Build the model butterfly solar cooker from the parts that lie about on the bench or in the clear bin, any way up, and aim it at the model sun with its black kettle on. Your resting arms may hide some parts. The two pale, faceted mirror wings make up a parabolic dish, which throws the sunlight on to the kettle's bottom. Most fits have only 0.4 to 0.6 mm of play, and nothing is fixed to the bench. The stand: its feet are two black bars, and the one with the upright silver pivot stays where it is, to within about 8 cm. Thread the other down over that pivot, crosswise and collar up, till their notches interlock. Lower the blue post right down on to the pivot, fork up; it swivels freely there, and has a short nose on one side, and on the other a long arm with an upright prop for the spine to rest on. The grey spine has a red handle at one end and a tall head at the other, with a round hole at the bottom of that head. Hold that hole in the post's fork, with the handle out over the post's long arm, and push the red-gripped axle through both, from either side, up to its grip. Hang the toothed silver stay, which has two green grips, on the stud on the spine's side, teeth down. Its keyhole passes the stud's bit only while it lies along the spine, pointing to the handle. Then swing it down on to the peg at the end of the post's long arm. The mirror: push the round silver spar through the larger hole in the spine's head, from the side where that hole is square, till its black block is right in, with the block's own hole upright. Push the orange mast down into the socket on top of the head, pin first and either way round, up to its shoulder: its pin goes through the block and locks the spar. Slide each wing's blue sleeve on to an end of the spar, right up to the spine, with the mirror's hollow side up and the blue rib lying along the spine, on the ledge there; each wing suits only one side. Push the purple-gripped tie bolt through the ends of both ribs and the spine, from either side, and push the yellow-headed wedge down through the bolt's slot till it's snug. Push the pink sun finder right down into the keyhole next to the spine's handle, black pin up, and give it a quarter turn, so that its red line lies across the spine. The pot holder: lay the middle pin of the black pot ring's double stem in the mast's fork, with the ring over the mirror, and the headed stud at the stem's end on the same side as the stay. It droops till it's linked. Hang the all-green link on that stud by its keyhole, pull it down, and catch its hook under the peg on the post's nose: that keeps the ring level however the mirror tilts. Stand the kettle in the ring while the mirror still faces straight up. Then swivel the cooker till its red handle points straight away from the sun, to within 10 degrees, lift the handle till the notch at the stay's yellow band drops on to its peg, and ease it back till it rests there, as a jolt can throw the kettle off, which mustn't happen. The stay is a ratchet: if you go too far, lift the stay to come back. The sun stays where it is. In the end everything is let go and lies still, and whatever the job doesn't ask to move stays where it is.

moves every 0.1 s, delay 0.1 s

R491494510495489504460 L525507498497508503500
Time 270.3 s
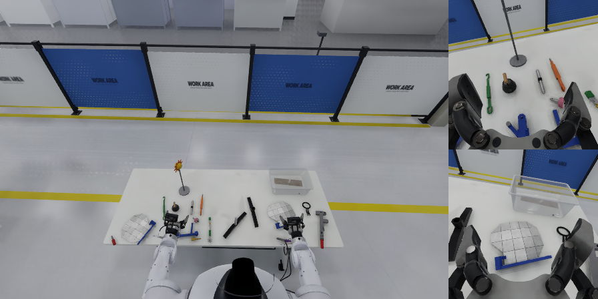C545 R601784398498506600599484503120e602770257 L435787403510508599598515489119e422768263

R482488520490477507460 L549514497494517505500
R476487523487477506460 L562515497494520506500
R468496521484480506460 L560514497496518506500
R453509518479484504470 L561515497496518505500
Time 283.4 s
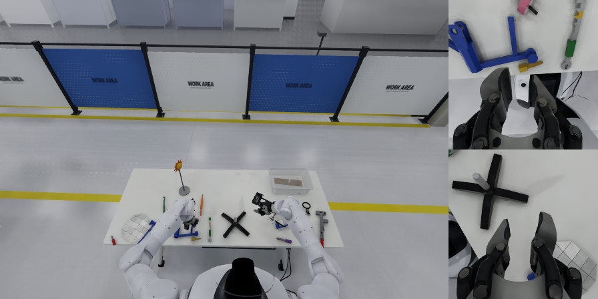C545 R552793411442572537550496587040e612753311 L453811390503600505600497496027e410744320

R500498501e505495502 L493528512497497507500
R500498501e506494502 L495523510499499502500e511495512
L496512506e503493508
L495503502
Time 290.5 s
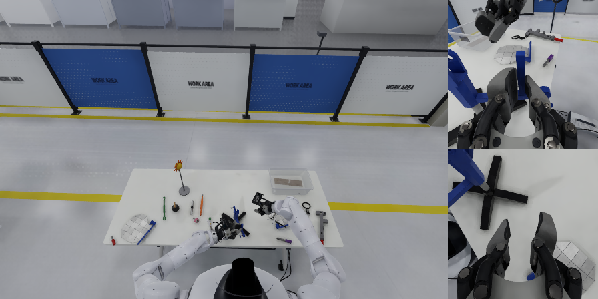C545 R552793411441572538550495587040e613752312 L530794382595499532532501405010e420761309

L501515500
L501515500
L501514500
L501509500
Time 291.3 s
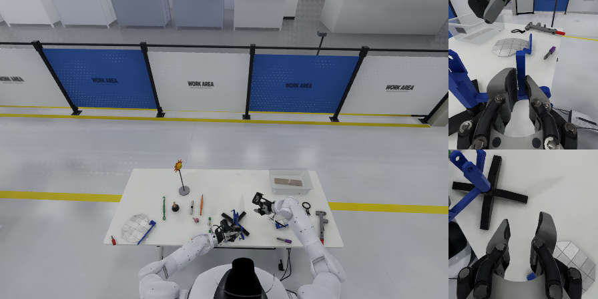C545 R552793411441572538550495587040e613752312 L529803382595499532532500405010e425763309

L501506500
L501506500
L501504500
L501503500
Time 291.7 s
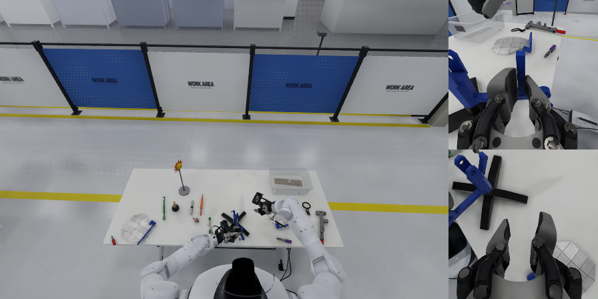C545 R552793411441572538550495587040e613752312 L530805382595499532532500405010e426763310

L501502500
L500502499
L500502499
L500502499
L500502499
L500502499
R526500493502511496500 L500502499500500501514
R553500486503522492500 L500502499500500501511
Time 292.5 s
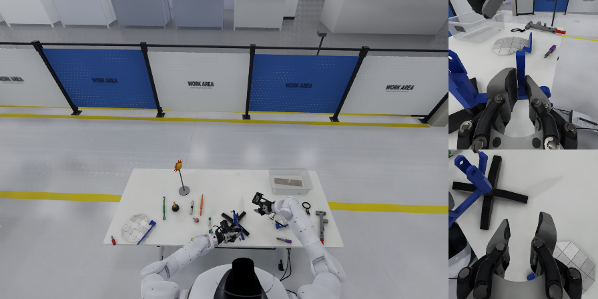C545 R553792411443572540553494585040e615752310 L530805382595499532532501405010e427763310

R565503481504524492500 L500501500500500500509
R560504480505522494500 L500498501
R562509479505521494500 L491498498
R562511479505520495500 L482498494
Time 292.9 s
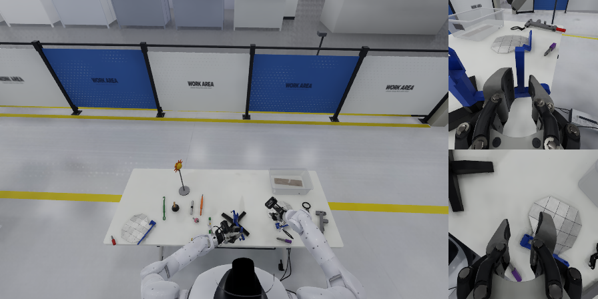C545 R579794404468574560577483562040e627750293 L529806381595500532532501405020e426763309

R562515480505520496500 L477500493
R562517480506520496500 L480500494
R562519480506519496500 L465493497
R562521479506519496500e504496468 L447486499
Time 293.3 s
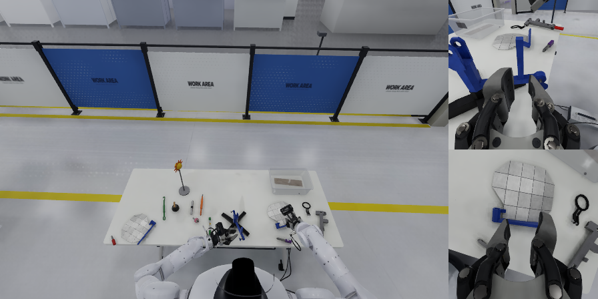C545 R604799397492569572590474535040e634746277 L521806378595499532532501405020e420761307

R562523480507519496500e499502470 L452488503
R563525480507519497500 L468491503
R563528480508520497500 L487494501
R562529480510520497500 L495497502
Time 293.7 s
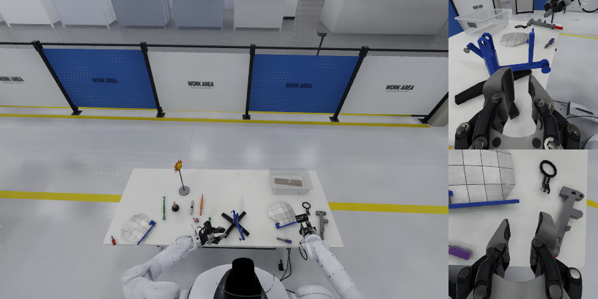C545 R629807390516559579594467506040e633746266 L506802379595500532532501405020e410757304

R554530481509519497500
R551528483509518497500
R535521489507512498500
R524515492504509499500
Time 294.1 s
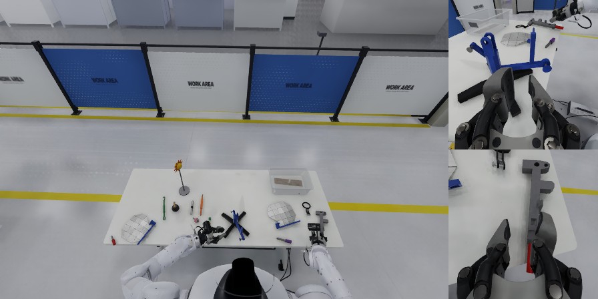C545 R649817383537547580591464478040e627753262 L505802379595500532532501405020e410756304

R512505497502504499500
R505502499
hold
hold
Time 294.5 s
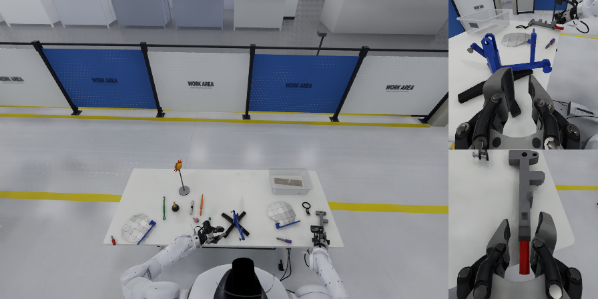C545 R653820382542544579589464473040e624756262 L505801379595500532532501405020e410756304

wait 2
R505507504500501501500
R509514509
R508517509
R507516507
R505512506
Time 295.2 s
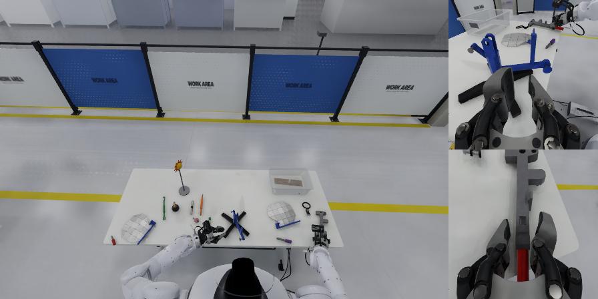C545 R656824385542544579589465472040e623758266 L505801379595499532532501405020e410756304

R504510504
R502507503
R500505501
R499503500499501500460
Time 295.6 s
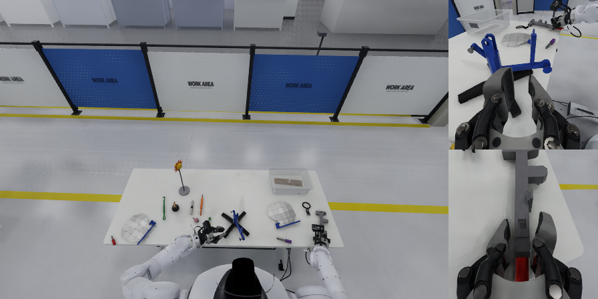C545 R658827386543544579589464472040e621760269 L505801379595499532532501405020e410756304

R498502500499500500460
R498502500500500501474
R498501500500500501480
R499501500500500500480
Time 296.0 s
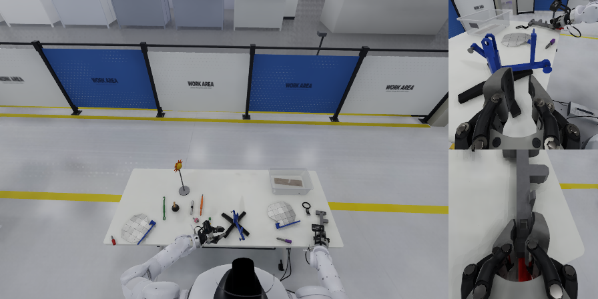C545 R658828387543545578589464472022e621760269 L505801379595499532532501405020e410756304

R499501500500500500480
R499491500
R499480499
R501475501
R501476502
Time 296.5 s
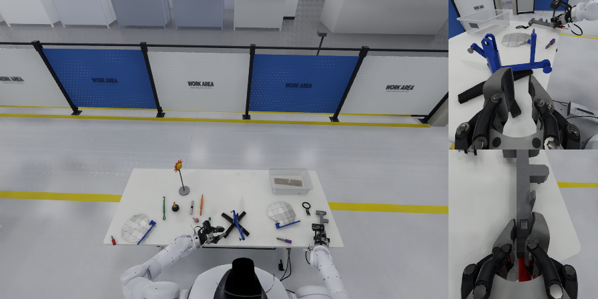C545 R658824386543546578589465472022e623758267 L505801379595499532532501405020e410756304

R501484501
R501487502
R502492501
R501495501
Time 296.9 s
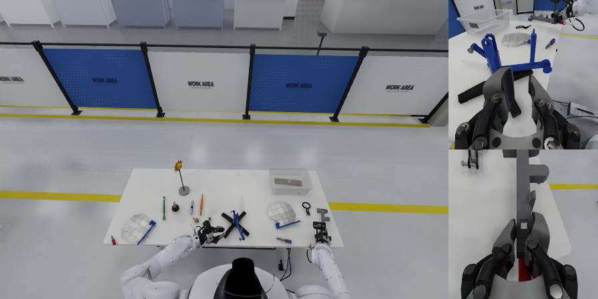C545 R657819386543545578589465472022e625756266 L505801379595499532532501405020e410756304

R502497501
R501497501
R501497501
R501497501
R501497501
R501498501
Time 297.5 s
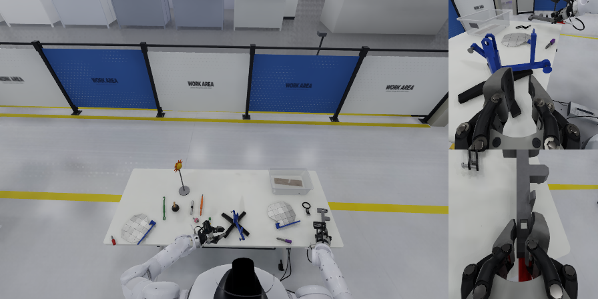C545 R658818386543545578589465472022e625756265 L505801379595499532532501405020e410756304

hold
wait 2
R480482498503498506490
R460465495506496513490
R447458494509493519490
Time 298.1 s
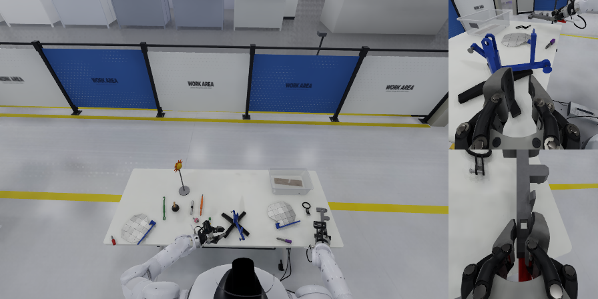C545 R653814386539545580591471472022e626755262 L505801379595499532532501405020e410756304

R445461492510492523490
R444463491510492525490
R443465491509492526490
R441468491507492527490
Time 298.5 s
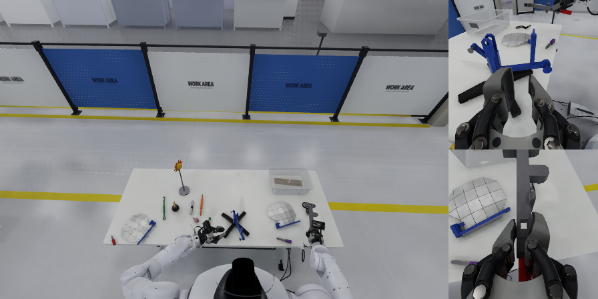C545 R630799383515543589598507480022e625752251 L505801379595499532532501405020e410756304

R440471491506491527490
R439473491504491527490
R439476490502491527490
R437478490501490527490
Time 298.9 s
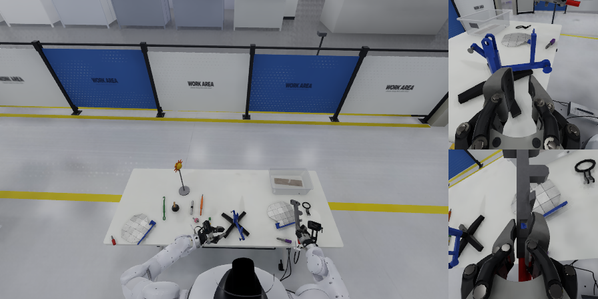C545 R605788380488536592589546494022e619754244 L505801379595499532532501405020e410756304

R436481490500489527490e480514495
R434486490499488527490e480515499
R434487491497488528490
R435491490495487527490
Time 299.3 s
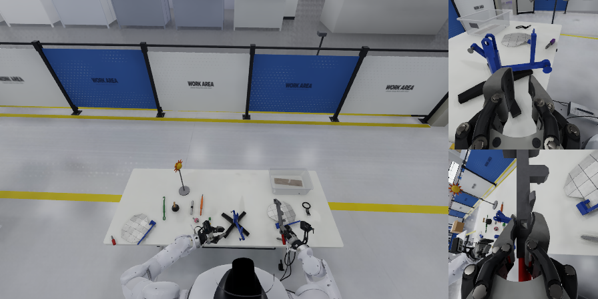C545 R580781377461527588564577505022e612758242 L505801379595499532532501405020e410756304

R436493490495487526490
R439500491493486526490
R440503491491485525490
R444508492491486522490
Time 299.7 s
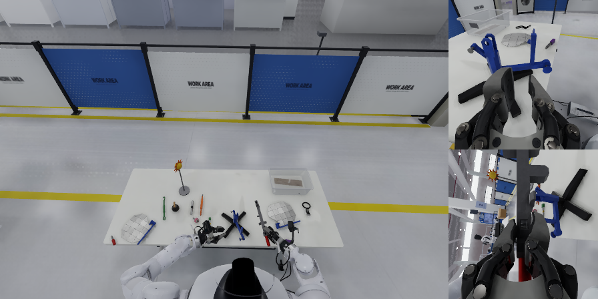C545 R555779373437514577530595506022e607764247 L505801379595499532532501405020e410756304

R446511491491487519490
R458515493494490513490
R468516495496493508490
R482514497498497504490
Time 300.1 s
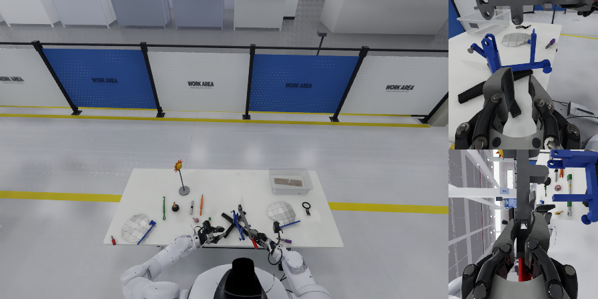C545 R537783371424506565507600499022e601769253 L505801379595499532532501405020e410756304

R490509498
R496505499
R497501499
R498499499
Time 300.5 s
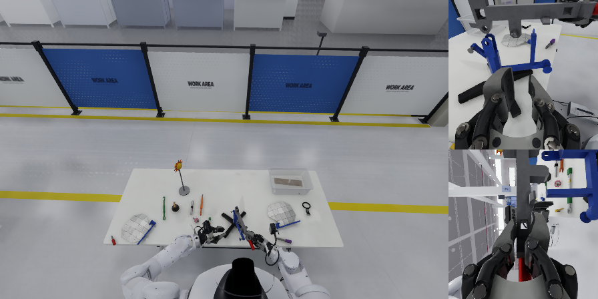C545 R534787371423505564505600498022e600770254 L505801379595499532532501405020e410756304

R497499499
R497499499
R497499499
R498499499
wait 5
R500502500
R500504501
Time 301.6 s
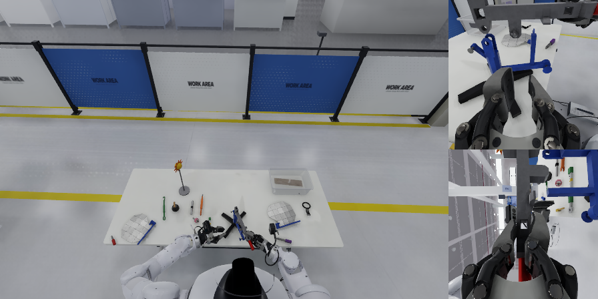C545 R533786370423504563504600499022e599770254 L505801379595499532532501405020e410756304

R500508501
R500509501
R500507500
R501506500
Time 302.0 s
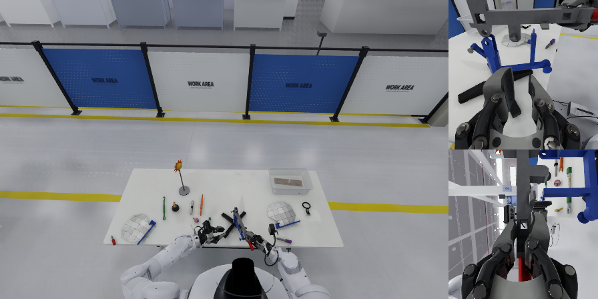C545 R533788371423504563504600499022e599771255 L505801379595499532532501405020e410756304

R501508500
R500507500
R500507500
R500507500
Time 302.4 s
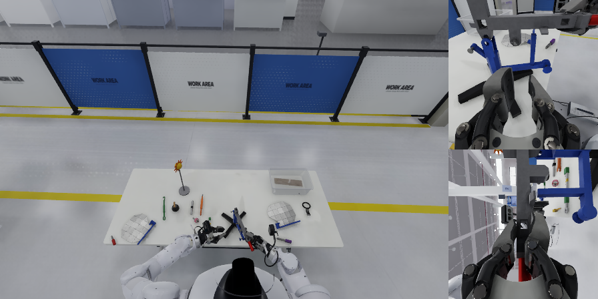C545 R533790371423504563504600499022e599771255 L505801379595499532532501405020e410756304

R500507500
R500505500
R500504500
R500503500
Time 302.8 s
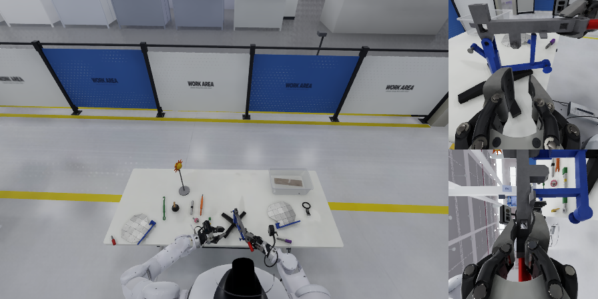C545 R533792371423504563504600499022e598771255 L505801379595499532532501405020e410756304

R500502500
hold
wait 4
L477492505498487503514
L454484511495475506514
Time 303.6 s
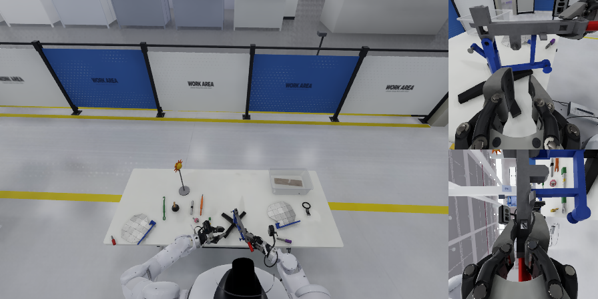C545 R533793371423504563504600499022e598771255 L504801380593500536536500407022e408755302

L444482508493471507509
L447482506493471506500
L452483504494472506500
L454484504494472507500
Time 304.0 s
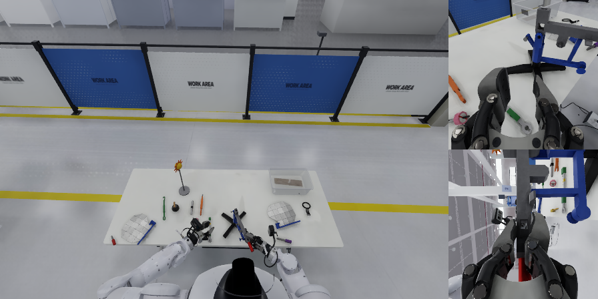C545 R533793371423504563504600499022e598771255 L483794386570512571571498430033e395746290

L455484504493472506500
L456484504493471505500e492489484
L454484504493471505500e496494488
L453484503492471503500
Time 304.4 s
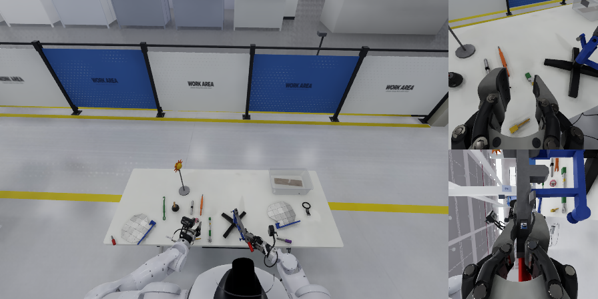C545 R533793371423504563504600499022e598771255 L463788389532525591594501467033e389739284

L448485501492472502500
L445485500492472501500
L440493496490474500500
L438497494489477498500e510518472
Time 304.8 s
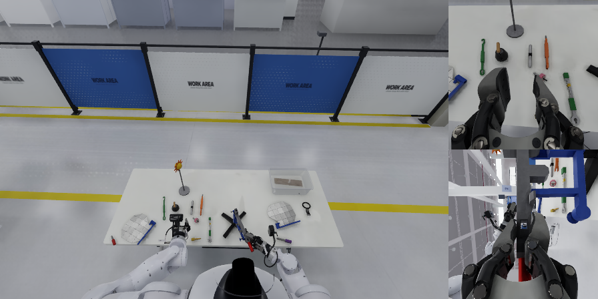C545 R533793371423504563504600499022e598771255 L441783390492538592600502508033e389738281

L434508488488480495500
L432517483488481492500
L433522482487485494500
L434524483486488494500e499493480
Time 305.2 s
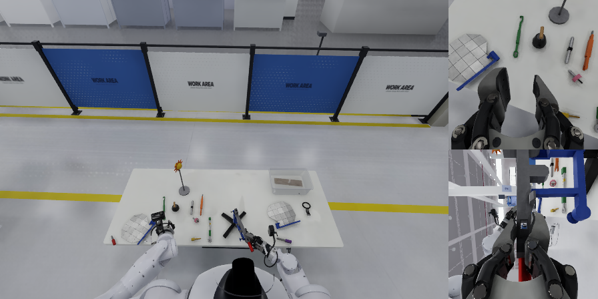C545 R533793371423504563504600499022e598771255 L415787385472555579594498534033e389740272

L433526483485490493500e500495483
L432527483485490492500
L432527484484491493500
L432525485483492493500
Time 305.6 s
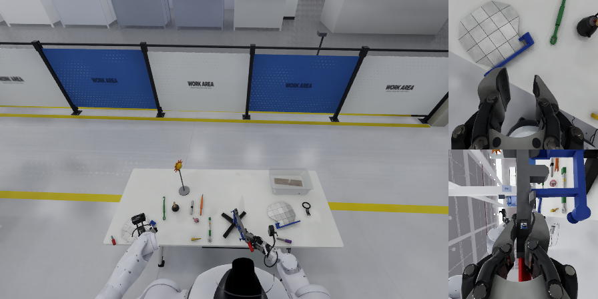C545 R533793371423504563504600499022e598771255 L391799379471574560588497546033e388736267

L432524487486494494500
L431522490490495496500e498499512
L431523489494496498500e501505510
L433524489497497499500
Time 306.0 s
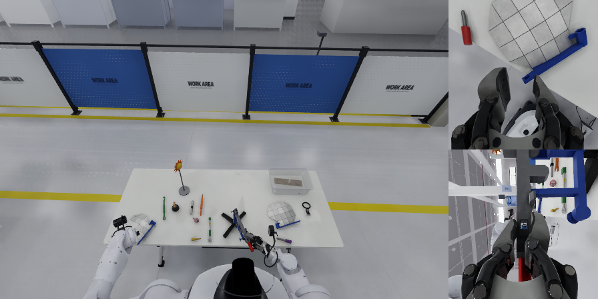C545 R533793371423504563504600499022e598771255 L365809374474586544585499552033e386733272

L436525488
L439523489
L454517492
L468511495
